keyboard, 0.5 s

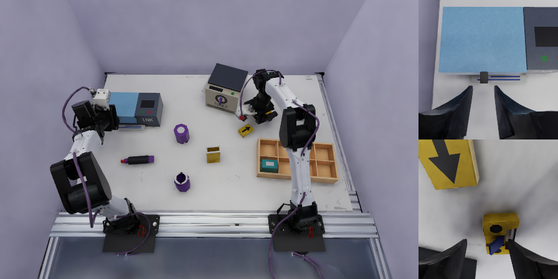R 246 935 625, 0 100 -2, -46 2 89, 68. L -401 845 543, 1 58 82, 100 1 -2, 35. Camera 957, -1 88 47, 100 1 0

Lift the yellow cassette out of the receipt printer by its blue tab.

R> d6 f2 w8 z6
